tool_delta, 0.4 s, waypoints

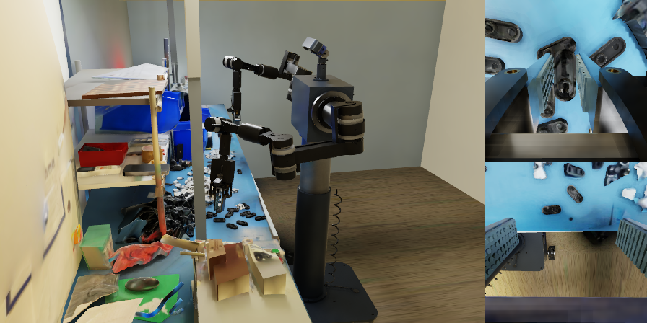R -35 624 2215, -2 100 -1, -11 1 99, 84. L -100 801 1633, -10 97 -22, -91 0 41, 21. Camera 857, 0 34 94, 100 0 0

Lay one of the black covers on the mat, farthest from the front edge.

R500500500 L584457523517500435493
